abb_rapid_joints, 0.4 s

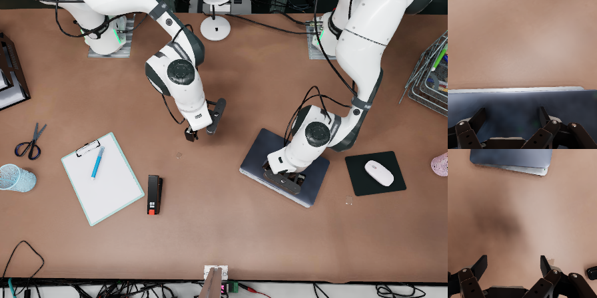R joints 38 28 7 -103 -3 134 -25, 472 -62 126, 2 6 -100, 94 -34 -1, 88. L joints -17 40 -6 -100 1 151 5, 647 233 44, 15 -12 -98, -49 -87 3, 89. Camera 858 28 1039, -31 0 -95, -1 100 0
T_ROB_R: MoveAbsJ [37.7,28.1,6.8,-103.3,-2.7,133.9,-24.6], vmax, fine, tool0;
T_ROB_R: g_MoveTo 88.1;
T_ROB_L: MoveAbsJ [-17.3,40.0,-6.3,-100.3,1.3,150.5,5.5], vmax, fine, tool0;
T_ROB_L: g_MoveTo 88.6;

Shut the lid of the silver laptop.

T_ROB_R: g_MoveTo 88.6;
T_ROB_L: MoveAbsJ [-18.8,43.6,-4.4,-97.6,2.7,152.2,3.9], vmax, fine, tool0;
